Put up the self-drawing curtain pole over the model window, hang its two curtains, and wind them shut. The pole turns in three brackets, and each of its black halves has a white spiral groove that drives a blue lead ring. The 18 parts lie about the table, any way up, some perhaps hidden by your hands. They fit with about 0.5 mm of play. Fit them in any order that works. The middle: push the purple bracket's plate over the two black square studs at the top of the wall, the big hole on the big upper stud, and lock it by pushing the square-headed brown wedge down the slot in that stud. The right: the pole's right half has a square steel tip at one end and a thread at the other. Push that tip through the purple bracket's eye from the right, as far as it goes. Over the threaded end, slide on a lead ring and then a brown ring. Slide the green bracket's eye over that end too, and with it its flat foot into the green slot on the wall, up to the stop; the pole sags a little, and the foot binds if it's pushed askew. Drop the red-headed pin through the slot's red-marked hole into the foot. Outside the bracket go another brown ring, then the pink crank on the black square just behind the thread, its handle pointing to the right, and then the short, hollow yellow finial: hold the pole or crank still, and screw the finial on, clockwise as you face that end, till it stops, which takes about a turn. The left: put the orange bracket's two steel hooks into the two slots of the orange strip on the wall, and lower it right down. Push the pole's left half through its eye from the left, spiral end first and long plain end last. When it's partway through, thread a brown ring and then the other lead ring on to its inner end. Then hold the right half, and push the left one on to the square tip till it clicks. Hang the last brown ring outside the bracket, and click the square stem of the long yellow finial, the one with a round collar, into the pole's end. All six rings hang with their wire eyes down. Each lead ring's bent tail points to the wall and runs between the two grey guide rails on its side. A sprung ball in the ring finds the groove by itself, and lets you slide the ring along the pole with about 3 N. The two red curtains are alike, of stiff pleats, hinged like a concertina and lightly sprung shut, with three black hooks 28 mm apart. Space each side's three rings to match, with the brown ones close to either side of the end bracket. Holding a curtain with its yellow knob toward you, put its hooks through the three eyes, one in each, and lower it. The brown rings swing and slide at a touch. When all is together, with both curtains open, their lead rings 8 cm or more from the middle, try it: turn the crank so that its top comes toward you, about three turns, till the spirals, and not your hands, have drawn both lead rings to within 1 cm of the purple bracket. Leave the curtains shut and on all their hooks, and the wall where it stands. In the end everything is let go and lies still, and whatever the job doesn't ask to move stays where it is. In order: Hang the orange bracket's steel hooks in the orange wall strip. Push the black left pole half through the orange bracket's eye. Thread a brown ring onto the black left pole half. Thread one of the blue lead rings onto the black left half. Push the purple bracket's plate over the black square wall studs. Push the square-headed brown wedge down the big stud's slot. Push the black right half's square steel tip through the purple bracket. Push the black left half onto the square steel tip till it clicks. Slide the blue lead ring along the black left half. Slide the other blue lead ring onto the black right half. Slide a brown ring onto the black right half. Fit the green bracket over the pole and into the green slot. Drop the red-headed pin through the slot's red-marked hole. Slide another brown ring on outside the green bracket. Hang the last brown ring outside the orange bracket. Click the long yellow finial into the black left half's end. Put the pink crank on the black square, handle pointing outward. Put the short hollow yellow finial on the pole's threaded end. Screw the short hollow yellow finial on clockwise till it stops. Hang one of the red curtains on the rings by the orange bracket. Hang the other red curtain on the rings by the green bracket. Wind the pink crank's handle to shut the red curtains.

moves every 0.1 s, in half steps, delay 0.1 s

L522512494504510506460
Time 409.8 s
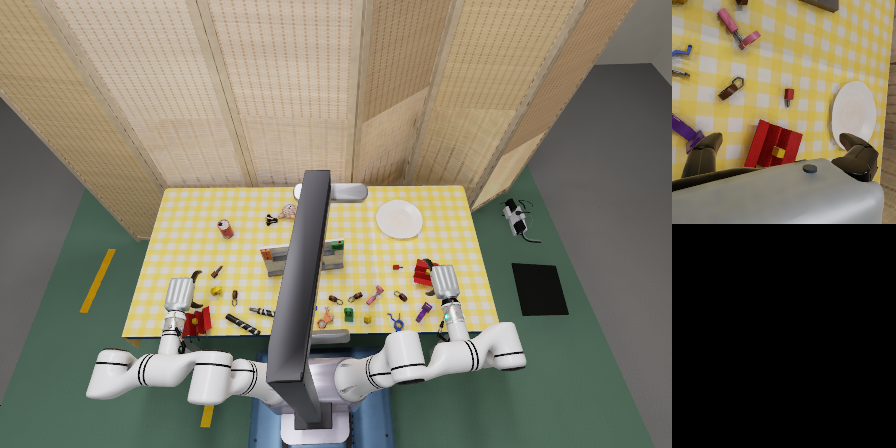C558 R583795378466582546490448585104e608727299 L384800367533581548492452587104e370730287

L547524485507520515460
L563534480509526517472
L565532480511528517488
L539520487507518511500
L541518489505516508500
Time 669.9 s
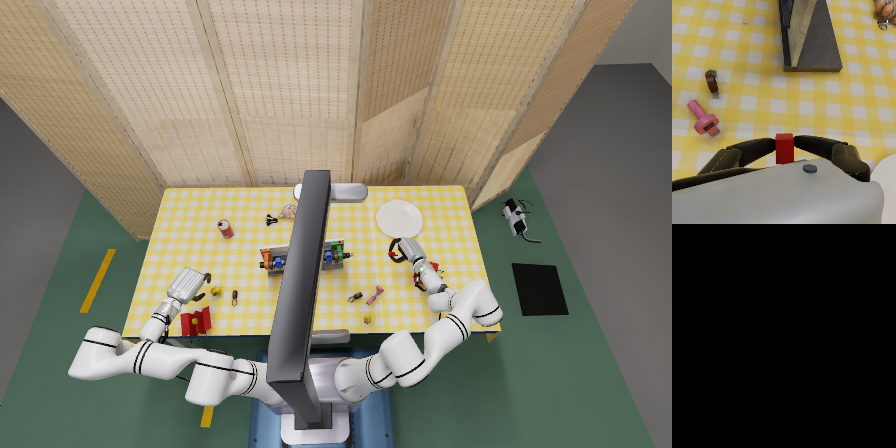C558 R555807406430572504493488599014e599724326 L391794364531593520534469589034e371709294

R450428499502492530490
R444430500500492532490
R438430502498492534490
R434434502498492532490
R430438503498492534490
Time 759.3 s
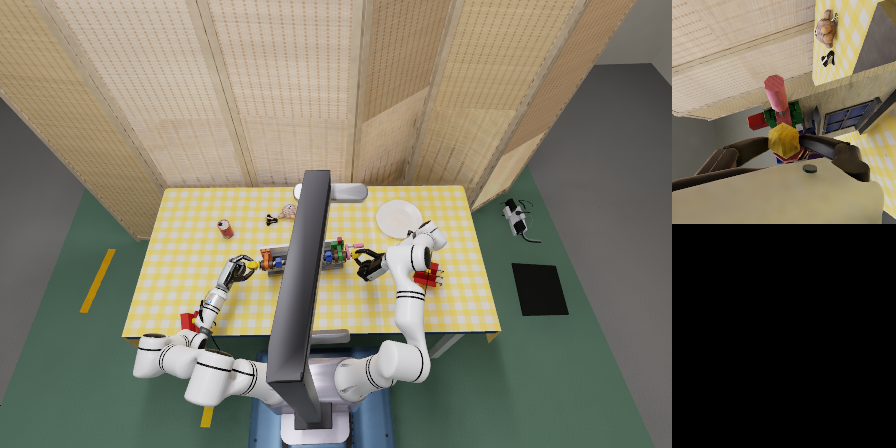C558 R522795398417504555487595473025e553711354 L429795385595475518480496598025e380752302

R492496499
R492496499
R492496497
R492496497
R492496499
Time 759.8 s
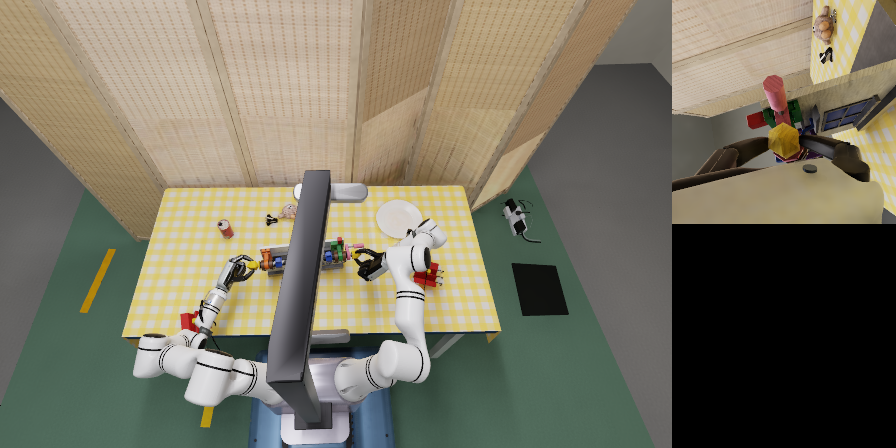C558 R521795398416505554488595473025e553712354 L429795385595475518480496598025e380752302

R492496499
R492496499
R492496499
R492496499
R492496499
R492496499
R492496497500500504525
R492496497500500504525
R492496499500500504515
R504500506502502500505
R504500504
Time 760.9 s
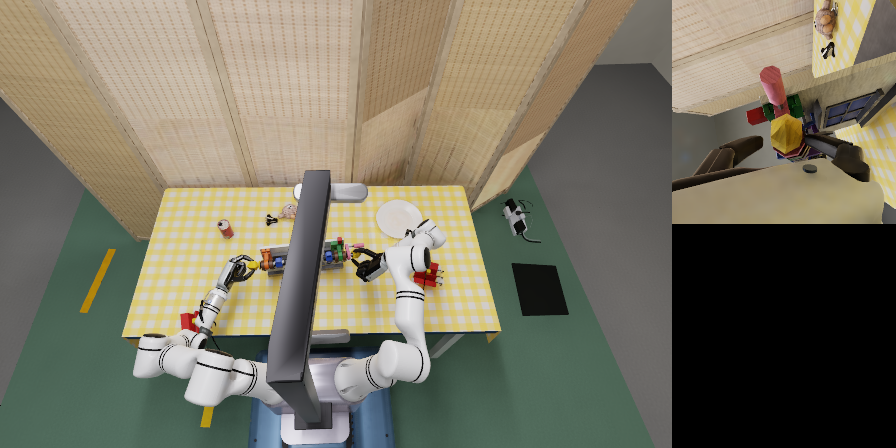C558 R520794397415503553486595472039e553713354 L430795385595475518480496598025e380752302

R504502504
R504500504
R502500502516502501500
R502500500530500504500
R502500502534504504500
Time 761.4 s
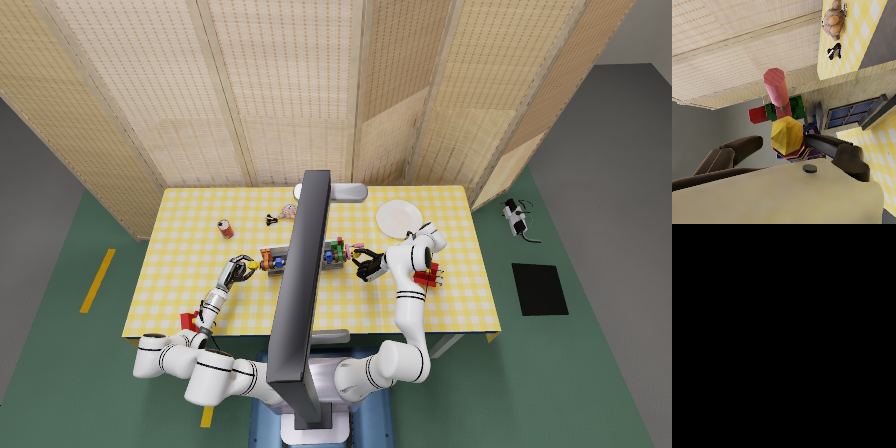C558 R520794397415497552485597480039e554711353 L430795385595475518480496598025e380752302

R502500504534504504500
R502502504534504506500
R502502504534504506500
R504502502532506506500
R502500504534504506500
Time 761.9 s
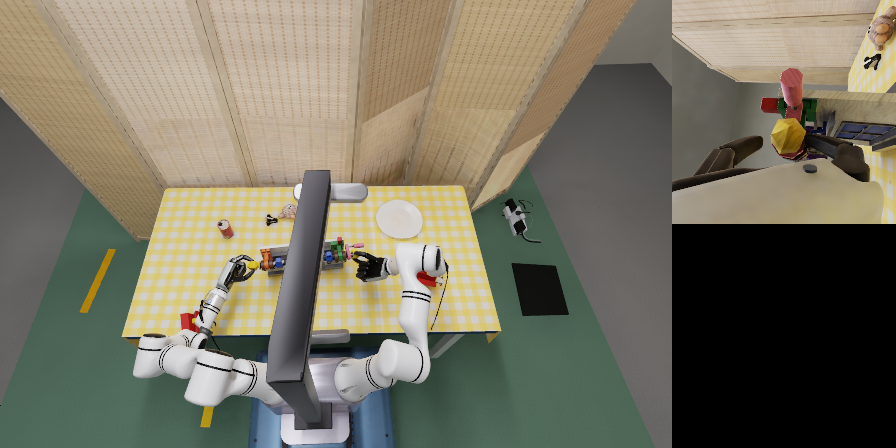C558 R520794397415476548480597513039e559708352 L430795385595475518480496598025e380752302

R504502504534504506500
R502502504532504508500
R500502500532504508500
R498502500534502508500
R498500502534502508500
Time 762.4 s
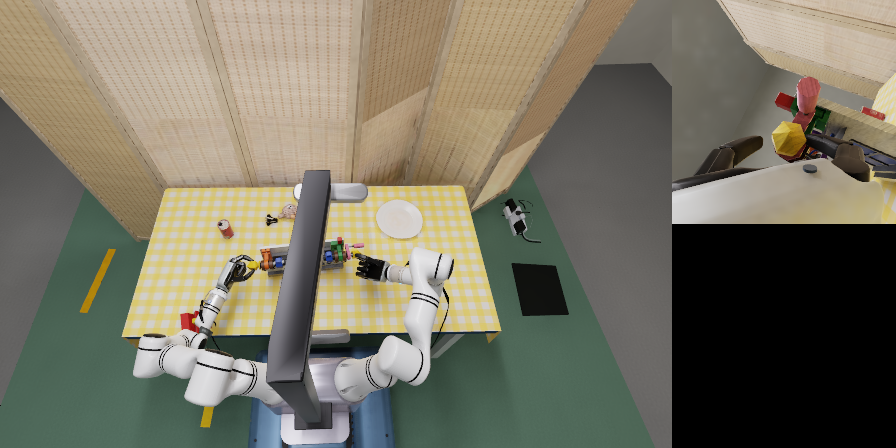C558 R521795398417458537476586545039e569716350 L430795385595475518480496598025e380752302

R498500502534502508500
R498498502534502508500
R498498502534502508500
R500498502536502508500
R500498500536500508500
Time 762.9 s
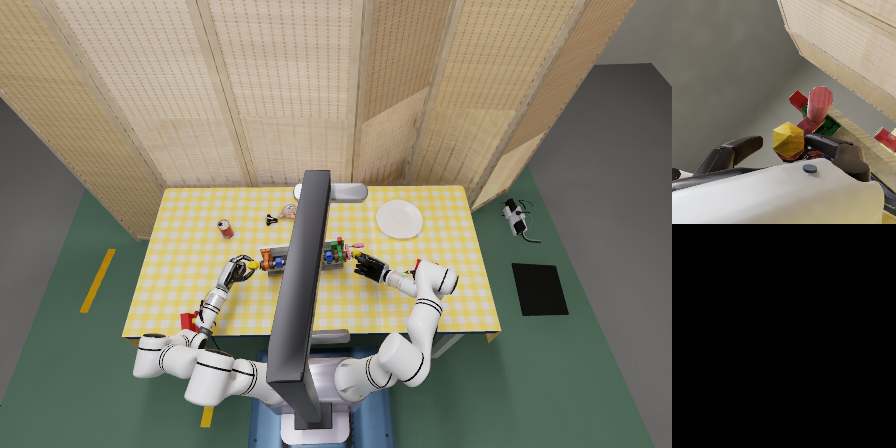C558 R520795398419445521473566570039e575730347 L430795385595475518480496598025e380752302

R498498500520500507500
R498498500506500504500
hold
hold
hold
